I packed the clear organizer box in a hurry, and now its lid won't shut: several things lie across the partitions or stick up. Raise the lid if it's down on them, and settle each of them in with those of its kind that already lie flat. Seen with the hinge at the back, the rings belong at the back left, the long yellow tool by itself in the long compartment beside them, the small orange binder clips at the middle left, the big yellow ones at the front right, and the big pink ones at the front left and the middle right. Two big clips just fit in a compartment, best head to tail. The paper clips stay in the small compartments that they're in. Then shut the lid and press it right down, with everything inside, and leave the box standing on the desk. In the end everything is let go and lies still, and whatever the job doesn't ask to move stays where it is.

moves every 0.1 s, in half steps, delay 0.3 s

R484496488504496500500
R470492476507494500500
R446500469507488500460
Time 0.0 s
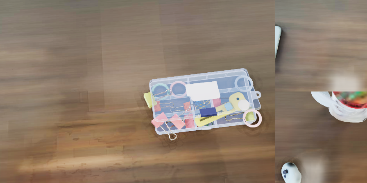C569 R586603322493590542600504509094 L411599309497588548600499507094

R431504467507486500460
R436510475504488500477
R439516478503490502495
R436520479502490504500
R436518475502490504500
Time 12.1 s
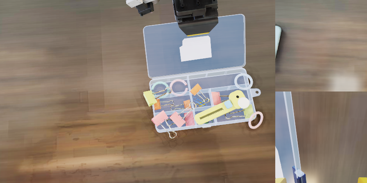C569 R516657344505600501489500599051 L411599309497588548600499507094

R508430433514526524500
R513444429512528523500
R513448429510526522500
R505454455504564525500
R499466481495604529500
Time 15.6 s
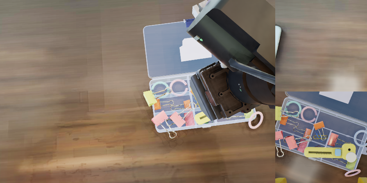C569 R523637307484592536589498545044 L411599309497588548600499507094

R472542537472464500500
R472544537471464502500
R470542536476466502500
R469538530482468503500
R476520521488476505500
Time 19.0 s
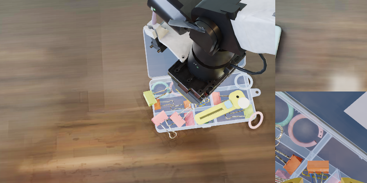C569 R517667318494600506570500571026 L411599309497588548600499507094

R496516500
R497512498
R498506499
hold
hold
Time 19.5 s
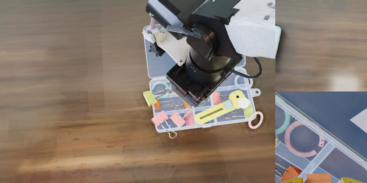C569 R517671318494600506570500571026 L411599309497588548600499507094

hold
R498500499500500500495
R498500499500500500495
R498500499500500500494
R500500500500500500494
R500500500500500500494
R500500500500500500494
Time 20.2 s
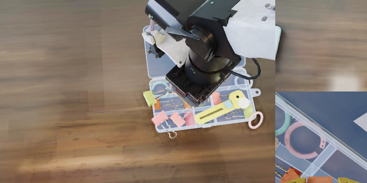C569 R517672318495600506570500572021 L411599309497588548600499507094

R500500500500500500495
R500500500500500500495
R491468508506500506507
R483434518510500510500
R481422517510494510500
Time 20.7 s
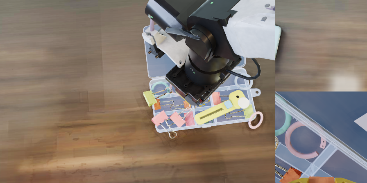C569 R517672318495600506570500572017 L411599309497588548600499507094

R477410517512488511500
R475428511509474508500
R477450503505464503500
R478462499502456501500
R478466499500450500500
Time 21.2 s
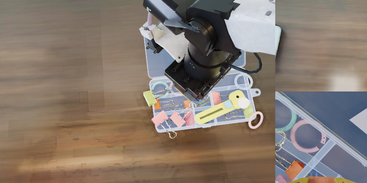C569 R516667318494600506568500574017 L411599309497588548600499507094

R475468499501448503500
R474472497499446502500
R476470493498446503500
R475470495498446503500
R475468495500446504500
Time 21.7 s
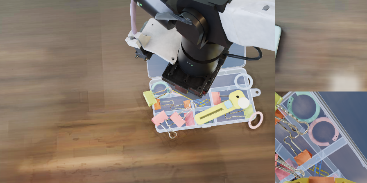C569 R514663317496600503545499589017 L411599309497588548600499507094

R473470494500446504500
R473470494497446505500
R475470495497446505500
R475470495497448505500
R476470493499448506500
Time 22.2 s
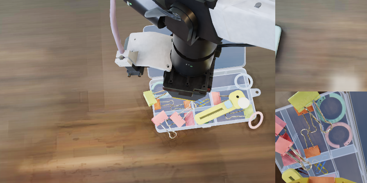C569 R511660314497600499514501599017 L411599309497588548600499507094

R472484496500452507500
R472496500501458505500
R479512500502470501500
R485518498503482499500
R488516500504488498500
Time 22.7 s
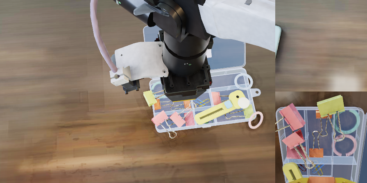C569 R509658313497600496484503599017 L411599309497588548600499507094

R498518499503492495500
R505520499501496494500
R507520500501496494500
R507514500
R503514502503498495500
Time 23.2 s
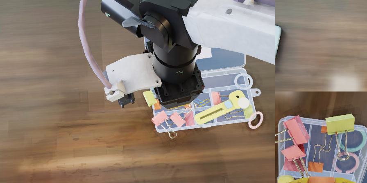C569 R506661312498600496473503596017 L411599309497588548600499507094

R501514503505498496500
R501518503505496496500
R503512502
R506508501
R505502503
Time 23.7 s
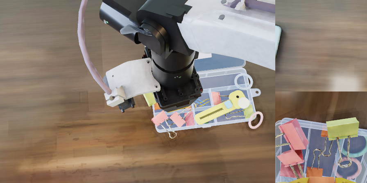C569 R506664312500600497472503596017 L411599309497588548600499507094

R503502502
hold
hold
hold
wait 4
R503506499
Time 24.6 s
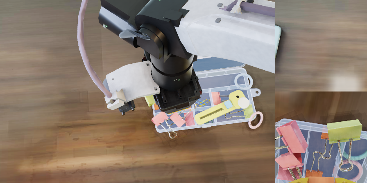C569 R506666312501600498471502596017 L411599309497588548600499507094

R501512498
R501510498
R501512498
R501514498
R501510498
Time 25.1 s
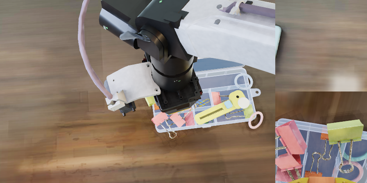C569 R506667312502600498471502596017 L411599309497588548600499507094

R501512498
R500514500
R501512498
R502506497
hold
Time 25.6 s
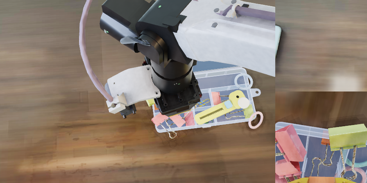C569 R506669312502600499471502596017 L411599309497588548600499507094

hold
hold
R500500500500502500514
R500500500500502500506
hold
hold
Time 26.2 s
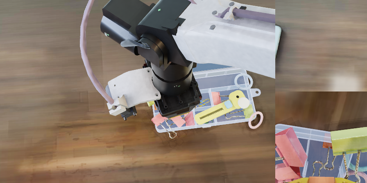C569 R507671311502600498470502595017 L411599309497588548600499507094

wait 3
R491466508504502505500
R482434515509502512500
R507428520507502511495
R535426523504502509495
R561430530503502511494
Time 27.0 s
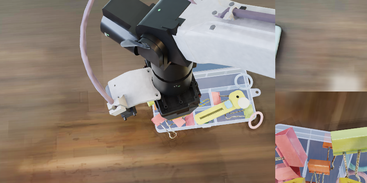C569 R507671311502600498470502595023 L411599309497588548600499507094

R578442540505500512494
R580456534501496510494
R577462526499492509500
R578464522498490511500
R580462521497490512500
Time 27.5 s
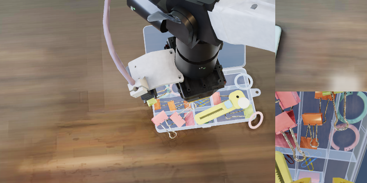C569 R516663316501600499473501596013 L411599309497588548600499507094

R577468523500488512500
R568474523501488510500
R547480515501488510500
R524496507500488507500
R506506501500488504500
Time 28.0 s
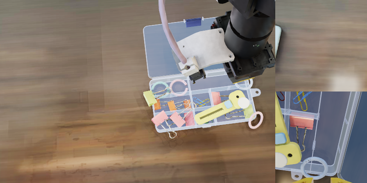C569 R533660321499600498471502596011 L411599309497588548600499507094

R497512501501490503500
R497514501500492500500
R500518500498494499500
R501520498498494496500
R501514498
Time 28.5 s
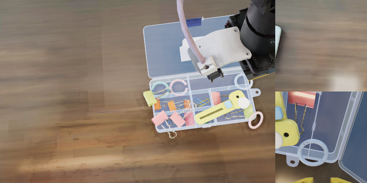C569 R537662323499600498466502594011 L411599309497588548600499507094

R500514500
R499514502502494497500
R499516502502494497500
R500512500502494497500
R502506501
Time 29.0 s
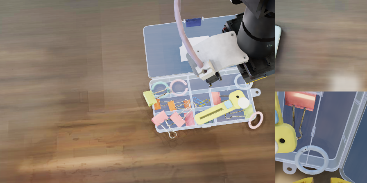C569 R537666323501600497465503594011 L411599309497588548600499507094

hold
hold
hold
R500508500
R500514500
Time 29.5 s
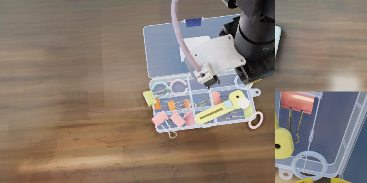C569 R537667323502600498464503593011 L411599309497588548600499507094

R501512498
R501512498
R498512499
R498512499
R499514497
R501516498
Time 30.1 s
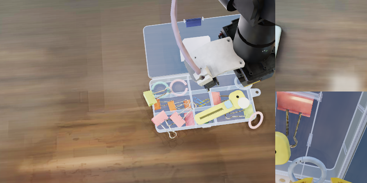C569 R536669323502600498463502593011 L411599309497588548600499507094

R501512498
R501508498
hold
hold
hold
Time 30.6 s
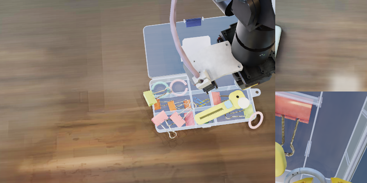C569 R536672323502600498462503593011 L411599309497588548600499507094

R500500500500500500495
R500500500500500500495
R500500500500500500495
R500500500500500500495
hold
hold
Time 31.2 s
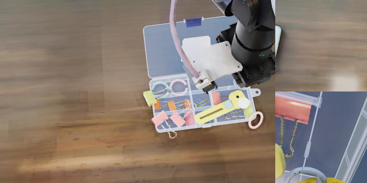C569 R536672323502600498462503593005 L411599309497588548600499507094

R500500500500500500508
R494470510504500505500
R485442522511500509500
R475426523516504509500
R468414523521506512500
R447414520528514516500
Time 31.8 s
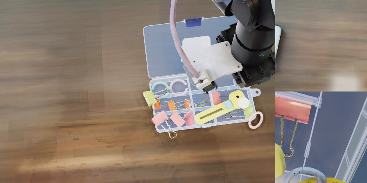C569 R536672323502600498462503593005 L411599309497588548600499507094

R433420519531524518500
R424426516533532519500
R418428518536536521500
R420426519535540523500
R422422520534542524500
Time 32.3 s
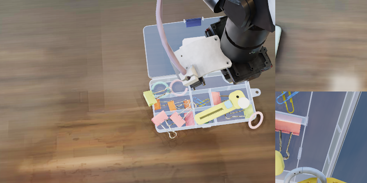C569 R529665323498600507465493593005 L411599309497588548600499507094

R437450517528538519500
R453474514524532514500
R470490513518526508500
R484506507512518503500
R495518504508514498500
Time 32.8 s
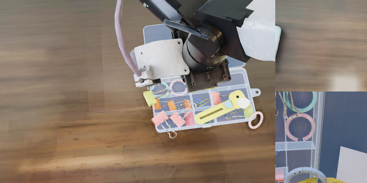C569 R514661323493597525481474595005 L411599309497588548600499507094

R502524501506510494500
R502520501505508496500
R501514503504508498500
R501508503504506498500
R501510503504506498500
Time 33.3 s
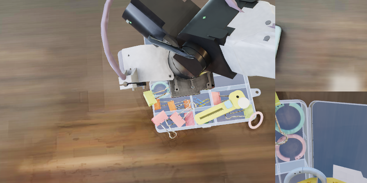C569 R510663324494595532486468594005 L411599309497588548600499507094

R498512503505504499500
R498512503505504499500
R501508503
R502502501
hold
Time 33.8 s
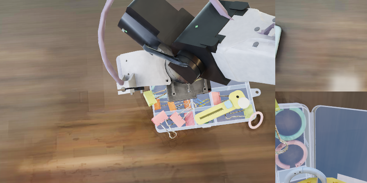C569 R510666324496594534486466593005 L411599309497588548600499507094

hold
R501496503501506503500
R501496503501506503500
R501496503
R501496503
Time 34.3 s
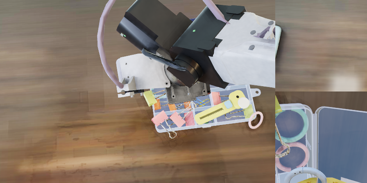C569 R510667324497594535485465593005 L411599309497588548600499507094

R501496503
R501496503
R501496503
R501496503
hold
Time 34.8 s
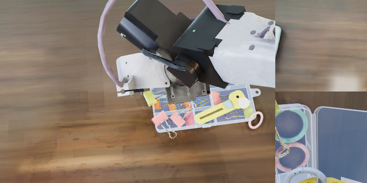C569 R510667324497594535487465593005 L411599309497588548600499507094

R500504500
R499512497
R501512498
R503516495
R501518494
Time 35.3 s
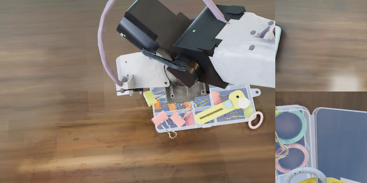C569 R510667324497594535488465593005 L411599309497588548600499507094

R502520492
R501522491
R499524490
R499524490
R501520491
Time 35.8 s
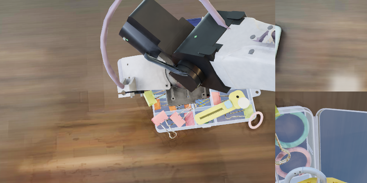C569 R510669324496593536489464593005 L411599309497588548600499507094

R500514493
R499510495
R499510495
R499510495
R499510495
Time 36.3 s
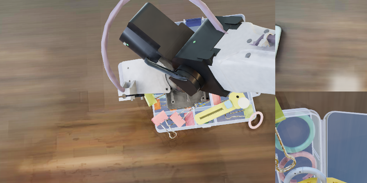C569 R510671323496593536489464593005 L411599309497588548600499507094

R499510495
R499510495
R499508495
R500504496
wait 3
R500500500500500500514
R500500500500500500508
hold
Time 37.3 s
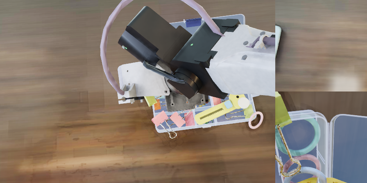C569 R510672322497594535488465593005 L411599309497588548600499507094

hold
hold
hold
hold
R489464507504500505500
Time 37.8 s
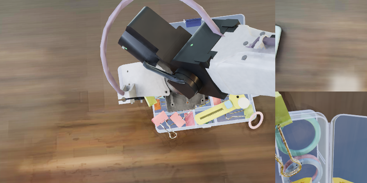C569 R510672322497594535488465593013 L411599309497588548600499507094

R479430516509500512500
R492416514506500510500
R500400516502498513500
R523416500491492508516
R539442481481486505516
R533460482481486505508
R536464474477480508500
R545464466471476506500
